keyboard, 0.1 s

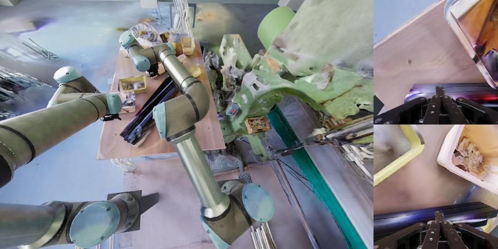R -180 645 732, 32 90 29, 35 -40 85, 0. L -370 645 358, 18 98 -1, 45 -7 89, 0. Camera 772, 4 89 45, 100 -5 0

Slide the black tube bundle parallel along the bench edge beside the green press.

R> d1 f5 L> d1 f7 s1
